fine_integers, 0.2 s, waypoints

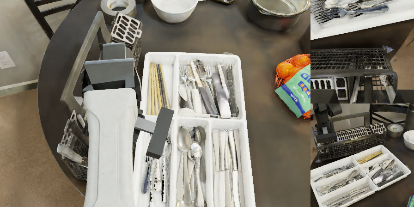R 383 170 187, 4 20 -98, -99 11 -2, 26. Camera 146 -12 759, 49 10 -87, 17 -99 -1
38321,17021,18675,-19836,22105,1871,2583

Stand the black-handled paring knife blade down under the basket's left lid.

37184,12874,21520,-19119,20444,3827,3921
